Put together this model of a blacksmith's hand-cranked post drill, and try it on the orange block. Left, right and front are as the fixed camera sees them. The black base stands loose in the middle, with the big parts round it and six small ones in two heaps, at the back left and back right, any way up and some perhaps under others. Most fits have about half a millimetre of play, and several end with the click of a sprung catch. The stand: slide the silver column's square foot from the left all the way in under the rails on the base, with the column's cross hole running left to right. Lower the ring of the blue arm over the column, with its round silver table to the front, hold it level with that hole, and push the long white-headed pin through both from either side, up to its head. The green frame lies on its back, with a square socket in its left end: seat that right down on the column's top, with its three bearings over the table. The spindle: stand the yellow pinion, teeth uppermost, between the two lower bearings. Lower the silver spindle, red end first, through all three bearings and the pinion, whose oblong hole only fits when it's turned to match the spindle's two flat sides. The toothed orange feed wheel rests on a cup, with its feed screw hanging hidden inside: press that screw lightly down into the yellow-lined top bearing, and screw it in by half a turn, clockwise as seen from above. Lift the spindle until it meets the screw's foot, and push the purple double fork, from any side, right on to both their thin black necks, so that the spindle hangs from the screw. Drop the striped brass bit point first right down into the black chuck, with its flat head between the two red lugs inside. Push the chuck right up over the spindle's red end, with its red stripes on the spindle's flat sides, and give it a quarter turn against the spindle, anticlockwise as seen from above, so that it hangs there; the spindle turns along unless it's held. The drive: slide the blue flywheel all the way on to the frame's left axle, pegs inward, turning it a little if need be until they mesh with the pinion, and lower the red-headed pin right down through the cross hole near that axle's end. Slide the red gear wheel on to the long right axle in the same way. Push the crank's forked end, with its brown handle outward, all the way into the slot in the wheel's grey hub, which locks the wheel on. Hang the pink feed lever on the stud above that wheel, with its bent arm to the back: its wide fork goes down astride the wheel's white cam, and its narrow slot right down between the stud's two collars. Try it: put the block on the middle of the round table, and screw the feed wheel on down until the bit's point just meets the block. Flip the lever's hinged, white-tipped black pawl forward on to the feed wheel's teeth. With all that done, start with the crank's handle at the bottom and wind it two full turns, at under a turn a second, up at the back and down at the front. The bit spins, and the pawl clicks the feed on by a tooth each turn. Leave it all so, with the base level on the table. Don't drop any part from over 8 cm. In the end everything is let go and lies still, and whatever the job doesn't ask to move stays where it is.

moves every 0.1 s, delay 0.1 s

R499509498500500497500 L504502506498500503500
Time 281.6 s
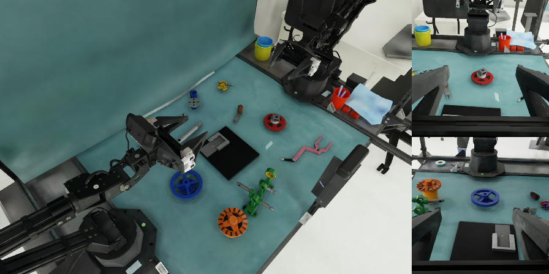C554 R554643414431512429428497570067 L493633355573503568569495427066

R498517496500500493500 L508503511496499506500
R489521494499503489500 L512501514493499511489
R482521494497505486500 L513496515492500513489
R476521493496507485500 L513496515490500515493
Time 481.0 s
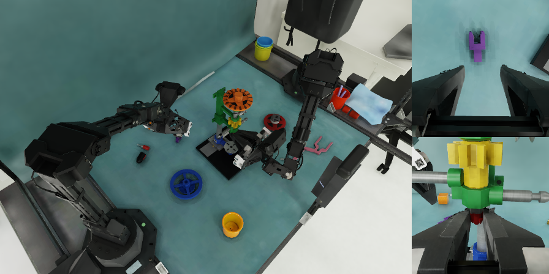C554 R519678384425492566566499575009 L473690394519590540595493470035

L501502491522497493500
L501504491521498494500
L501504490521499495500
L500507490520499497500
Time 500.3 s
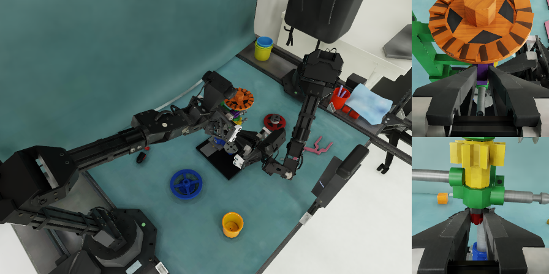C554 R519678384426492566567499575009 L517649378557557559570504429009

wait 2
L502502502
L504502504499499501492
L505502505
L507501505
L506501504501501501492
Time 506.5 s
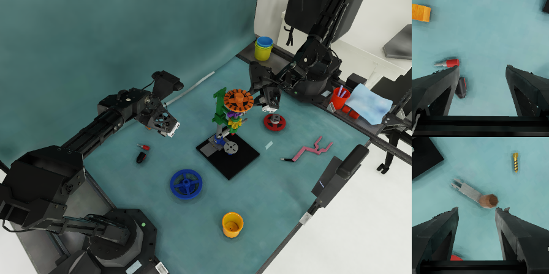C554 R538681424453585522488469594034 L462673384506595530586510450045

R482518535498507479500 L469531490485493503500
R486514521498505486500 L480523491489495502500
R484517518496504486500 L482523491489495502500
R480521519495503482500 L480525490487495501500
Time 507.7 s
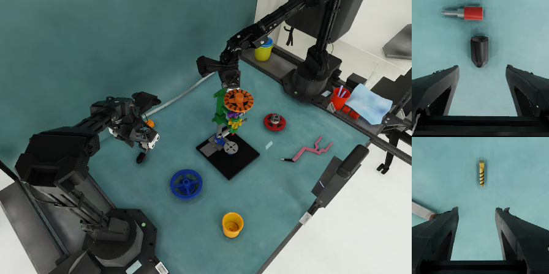C554 R518691444496600507482493598034 L444692378500600503592501462045

R484516502495501495500 L495511495496498500500
R490514501497501496500 L497509495497499500500
R492514500498501497500 L498507497
R492515500498501498500 L500507498
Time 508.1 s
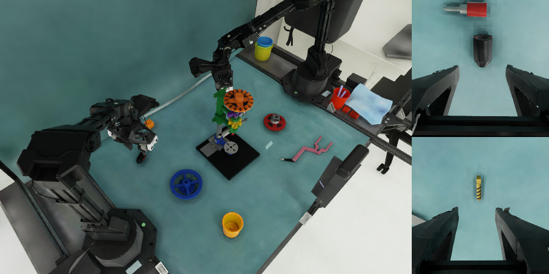C554 R514693445499600503481497598034 L443694378500600502593501463045

R493516500498501498500 L500507499
R492516501498501498500 L500508499
R492516501 L500508499
R493514500498501499500 L500507500
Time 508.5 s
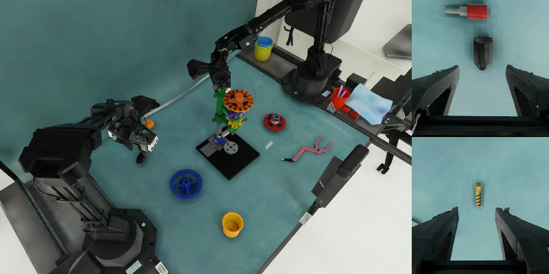C554 R513696445500600502480498598034 L443696378500600501593501463045

R494512500 L500505498
R496510500 L500503498
R496509500 L500503498
R497510500 L500503498
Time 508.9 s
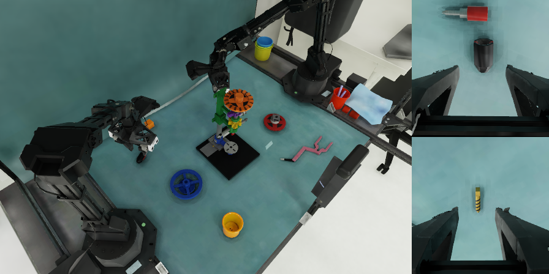C554 R512696445500600501480499598034 L443696378500600501593501463045

R497510500 L500503498
R498507500 L500502498
R499504500
hold
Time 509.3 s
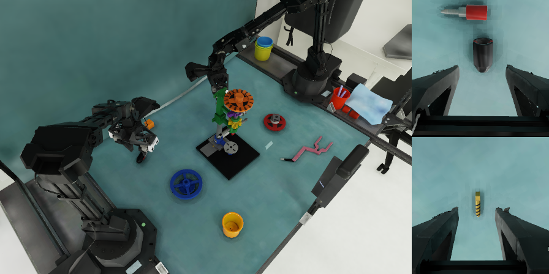C554 R511698445501600500481500598034 L443697378500600500593500463046

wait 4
R500502500
R500505500
R500508500
R501509500500499499500
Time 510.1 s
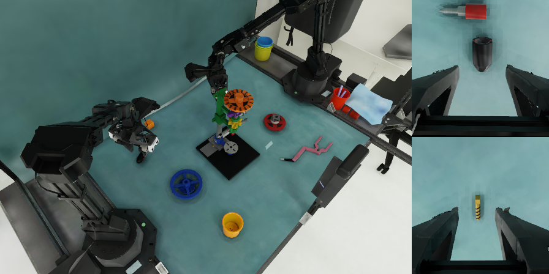C554 R511700445500600500481500598034 L443697378500600500593500463046

R502510500
R504509501500499498500
R504510501
R505510501
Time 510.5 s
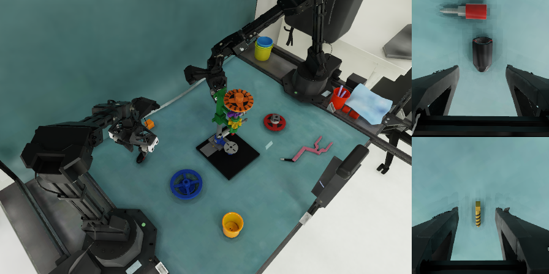C554 R510702445501600500480500598034 L443697378500600500593500463046

R506510501500500497500
R507511502501500497500
R507511502501500497500
R507510502
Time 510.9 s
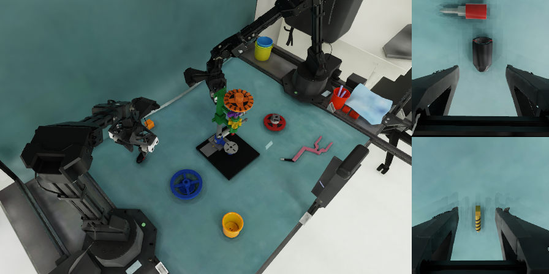C554 R510705445502600500480500598034 L443697378500600499593500463046

R507511501
R507511501500500497500
R508511502501500497500
R508511502501500497500
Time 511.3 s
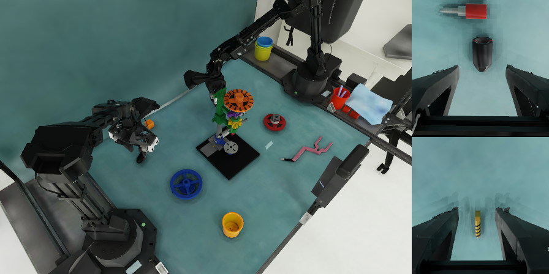C554 R511707445503600500480501598034 L443697378500600499593500463046

R508511502
R505508501
R502504500500500499500
R500500500
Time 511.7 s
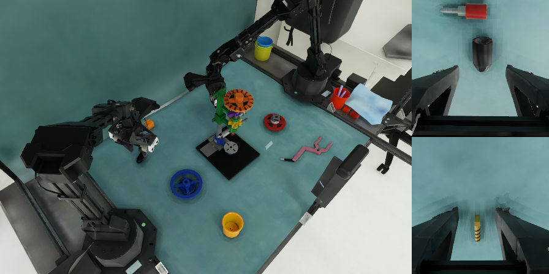C554 R511709445504600500480501598034 L443697378500600499593500463046

R500500500500500500500
hold
hold
hold
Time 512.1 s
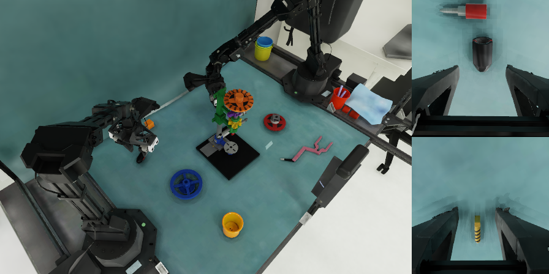C554 R510709445503600500480501598034 L443697378500600499593500463046

R501500500500500500466
R501500500500500500466
R501500500500500500480
hold
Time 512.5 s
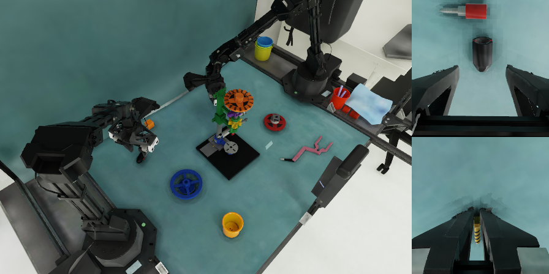C554 R510709445503600500480500598004 L443697378500600499593500463046

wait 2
L500508501501501500500
L501515501
L500519499
L500516498499502500500
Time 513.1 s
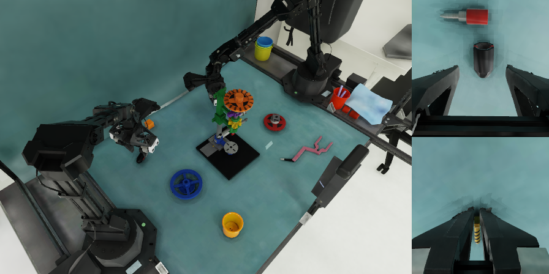C554 R510709445503600500480500598004 L443700379500600501593500463046

L501514497
L501513497
L500512497499500500500
L500511497
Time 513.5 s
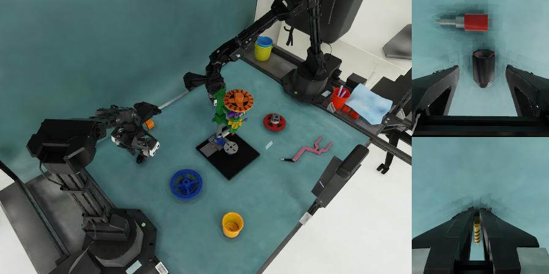C554 R510709445503600500480500598004 L443704379500600501592500462046

L500511497
L500511497
L500508496
L499504496
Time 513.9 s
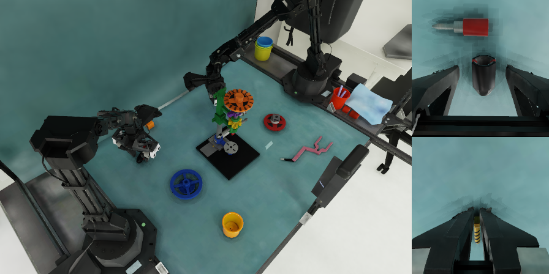C554 R510709445503600500480500598004 L443707379500600501592500462046

L500503496
L500503497499499500463
L499503496499499500463
L500502497499500500476
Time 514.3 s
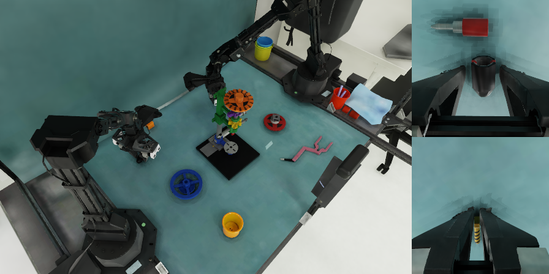C554 R510709445503600500480500598004 L443707378500600501592500462022

L500502497499500500488
L500502497499500500488
L499501497499500500488
L500501498
L500501498
L500502498
L500501498
L500502498
L500501498
hold
L500501498
R501485500 L499485503501499500490
R501470500500501500497 L498470507503499500490
R500458498498501504497 L503465510508500499490
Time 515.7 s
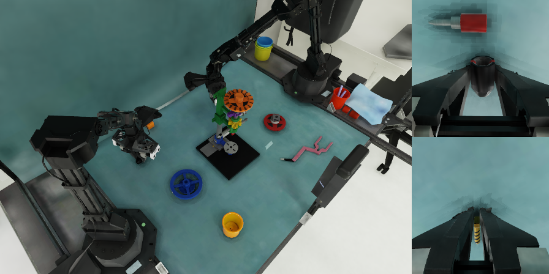C554 R512706445506600501480500598004 L443705377500600498593499462022

R497454496495500508497 L508466514514500499490
R494465496496500508497 L508477511511500499490
R491471495494500512497 L511483513515501498490
R487472492491500516497 L514485516519501498490
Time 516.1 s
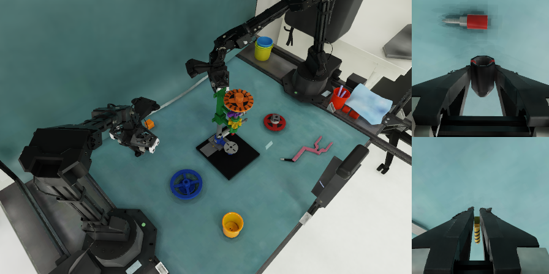C554 R511694444497600496480504598004 L444698380501599511593503463022

R483470489490500521497 L516484521523501497490
R482472489490500522497 L518484523523501496490
R483476486490500522497 L518485524524501496490
R484478484491500522497 L519485524524500495490
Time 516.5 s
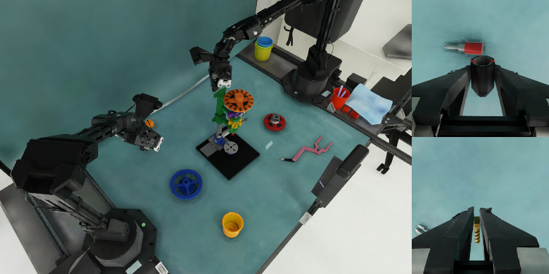C554 R506685440473595484478510597004 L449694386505593535593508465022

R482479485491501523497 L520487524523501495490
R482479485492501523497 L520489524522501494490
R482480485493502523497 L520488525522501494490
R482480483493502523497 L520488526522501494490
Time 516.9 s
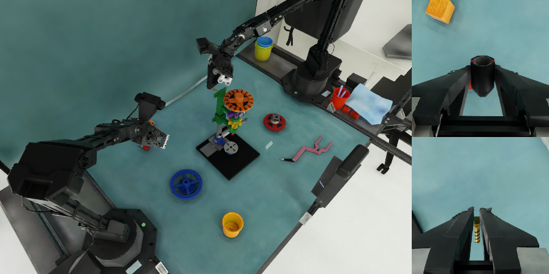C554 R501680437452585477478513597004 L454692392510583555594511467022

R481480483494502524497 L522489525522501493490
R481480483495503523497 L523489526522501492490
R480482483497503523497 L523489526522502492490
R480486483498504522497 L524489526522502492490
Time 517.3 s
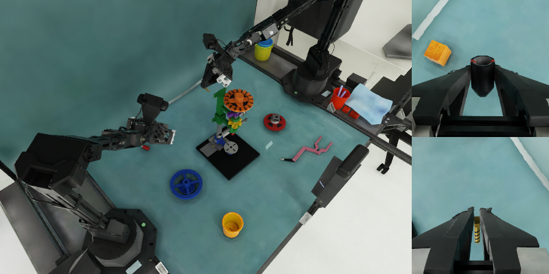C554 R495675433430567475478513597004 L460689401516565574595510470022

R481487483499505522497 L525486529523501491490
R481489483500506522497 L526483531523501489490
R480487483499508522497 L525482530523501489490
R478484483500508522497 L525481530523501489490
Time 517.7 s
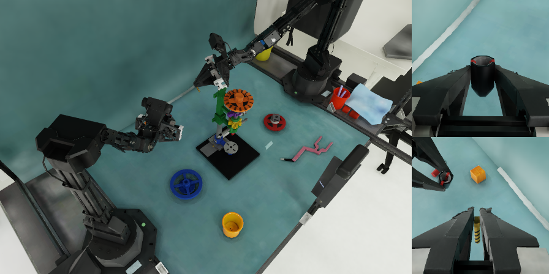C554 R487668427411542480482508598004 L468686410522541589596507473022

R479486483502509522497 L524482528523501489490
R479486483502509522497 L524483526522502489490
R484488485501506516497 L518485518516502493490
R486493487502506514497 L515487516514502494490
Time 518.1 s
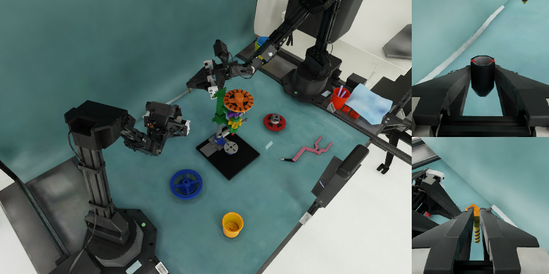C554 R482665423403521490491503600004 L474684417526519595596502473022

R487495489502507513497 L515487515514502493490
R489497488502505511497 L514487512513502494490
R492498489501503508497 L511489508510501496490
R493502493501502505497 L509490506507501497490
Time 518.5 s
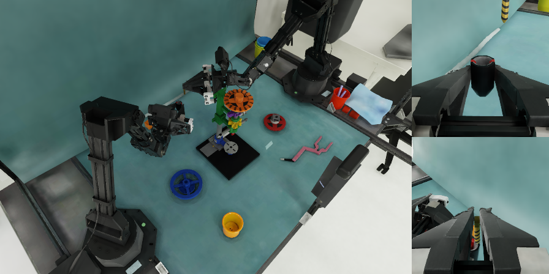C554 R479665422401511497497501600004 L476684420527508596596500473022

R495504495501501504497 L508491504506501498490
R495504494500500504497 L507491504506501498490
R495504494500500504497 L507491504506501498490
R495503494500500504497 L507492503505501498490
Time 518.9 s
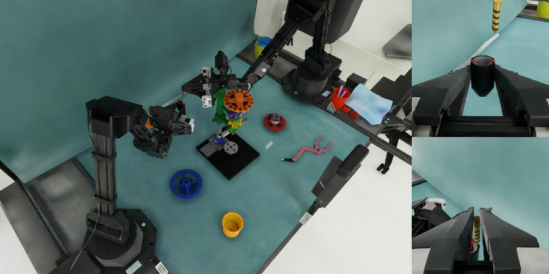C554 R478668423400509500500499600004 L476684421527504596596500473022

R496501494 L507491503505501498490
R497498494 L507490503504502499490
R497497493 L506490502504502499490
R497497493 L506489503504501499490
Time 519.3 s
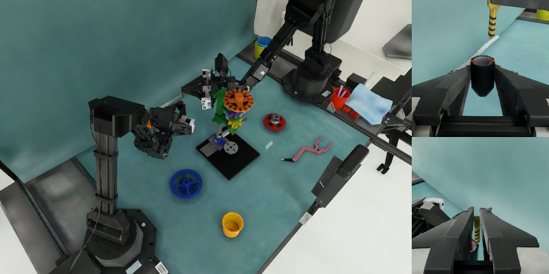C554 R478669423400508501501499600004 L477684421527502596596500473022

R497497493 L506490503503501499490
R497496493 L504492502
R498497494 L503494501
R499498495 L502495500
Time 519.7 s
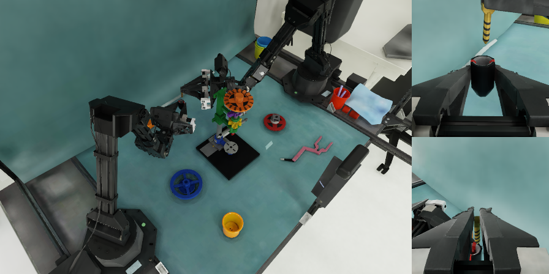C554 R477669422400506500500499600004 L477683422528501596596500472022

R499499497 L501495500
L502495500
L501496500
L499498501
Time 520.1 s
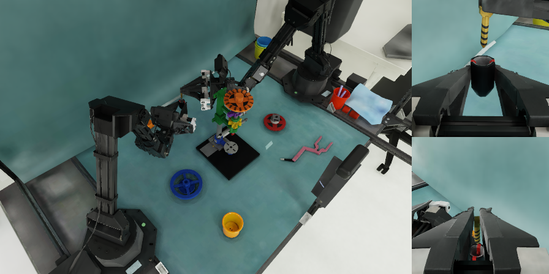C554 R477668421400506500500499600004 L478682422528500596596500472022

hold
hold
R500503501500500498497
R500506501500500496497
R499507501500500496497
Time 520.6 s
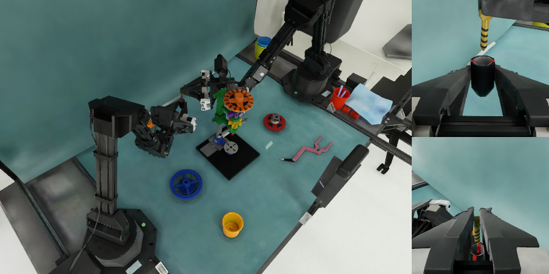C554 R477669421400507500500499600004 L478682422528500596596500472022

R498505503500501497497
R498505504500501497497
R498505503
R499506503500501499497
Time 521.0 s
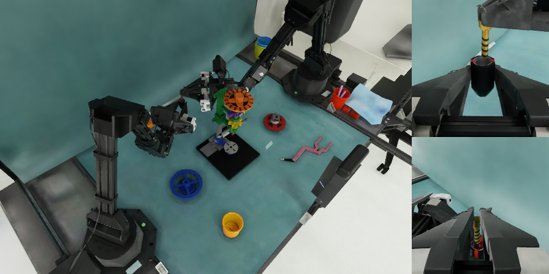C554 R477671421401510499499500600004 L478682422528500596596500472022

R499506504
R499507504
R499507504
R499507503
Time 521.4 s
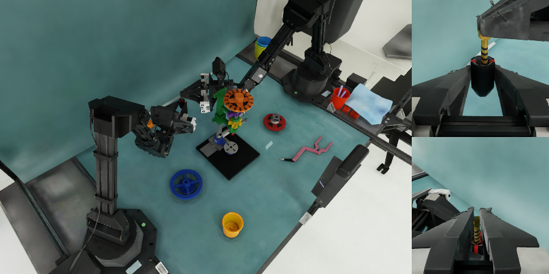C554 R477673421401510500500500600004 L478682422528500596596500472022

R500508504
R500506502
R500505501501500500497
R500503500
